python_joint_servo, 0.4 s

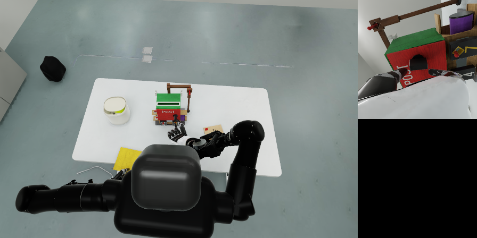R joints 104 -13 -34 112 132 20 30, 423 -8 107, 97 25 2, -4 25 -97, 34, tips -25 131 202, -32 182 214, -39 127 163, -60 130 156, -82 134 150. L joints 15 63 -26 -110 -31 -3 -12, 195 245 -38, 87 -50 -1, -1 0 -100, 4, tips 28 121 188, 30 163 197, 37 127 148, 58 132 141, 79 136 135. Camera -81 -48 1099, 47 2 -88, 4 -100 -1
right.servo_j([1.817, -0.227, -0.594, 1.958, 2.298, 0.341, 0.531])
right.gripper.move(0.034)
right.move_thumb(-0.025, 0.131, 0.202)
right.move_index(-0.032, 0.182, 0.214)
right.move_middle(-0.039, 0.127, 0.163)
right.move_ring(-0.060, 0.130, 0.156)
right.move_little(-0.082, 0.134, 0.150)
left.servo_j([0.261, 1.094, -0.448, -1.928, -0.542, -0.044, -0.205])
left.gripper.move(0.004)
left.move_thumb(0.028, 0.121, 0.188)
left.move_index(0.030, 0.163, 0.197)
left.move_middle(0.037, 0.127, 0.148)
left.move_ring(0.058, 0.132, 0.141)
left.move_little(0.079, 0.136, 0.135)

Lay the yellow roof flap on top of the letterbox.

right.servo_j([1.867, -0.280, -0.690, 1.965, 2.164, 0.271, 0.426])
right.gripper.move(0.023)
right.move_thumb(-0.025, 0.134, 0.201)
right.move_index(-0.032, 0.177, 0.214)
left.servo_j([0.272, 1.159, -0.456, -1.996, -0.554, -0.053, -0.216])
left.gripper.move(0.000)
